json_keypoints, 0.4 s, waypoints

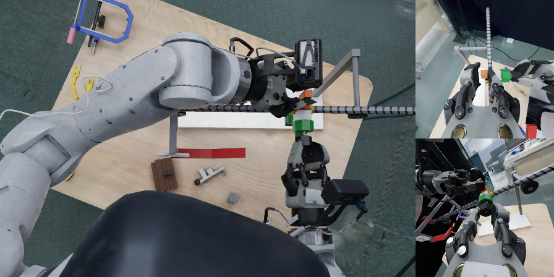R 355 -116 358, 93 37 -3, 31 -82 -47, 26. L 436 -87 386, 32 -80 -50, -93 -36 -1, 15. Camera 193 9 1092, 15 6 -99, 37 -93 0
{"right": {"points": [243.6, -161.2, 361.9, 347.6, -97.4, 368.7, 362.1, -135.4, 347.1]}, "left": {"points": [398.1, 9.7, 446.6, 420.3, -93.0, 386.1, 452.5, -80.5, 386.5]}}

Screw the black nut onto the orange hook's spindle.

{"right": {"points": [244.7, -161.7, 362.1, 355.2, -114.3, 367.1, 356.4, -119.1, 347.7]}, "left": {"points": [397.2, 8.1, 446.0, 425.1, -92.5, 385.9, 443.8, -85.4, 386.2]}}
